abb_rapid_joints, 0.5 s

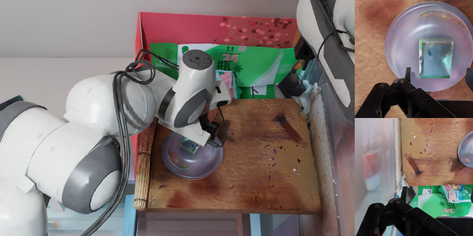R joints 45 -22 -46 -110 -17 99 -1, 492 -347 495, 8 0 -100, -3 100 0, 87. L joints -31 24 -1 -114 1 140 -5, 523 -74 141, 3 0 -100, 48 88 1, 75. Camera -130 -59 1227, 54 3 -84, 5 -100 0
T_ROB_R: MoveAbsJ [44.6,-22.4,-46.0,-109.6,-16.7,98.6,-1.1], vmax, fine, tool0;
T_ROB_R: g_MoveTo 86.7;
T_ROB_L: MoveAbsJ [-30.7,24.4,-1.1,-114.4,0.6,140.5,-5.3], vmax, fine, tool0;
T_ROB_L: g_MoveTo 75.0;

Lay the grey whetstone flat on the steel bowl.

T_ROB_R: g_MoveTo 87.1;
T_ROB_L: MoveAbsJ [-30.6,13.5,-1.3,-115.9,0.1,129.9,-5.3], vmax, fine, tool0;
T_ROB_L: g_MoveTo 74.6;
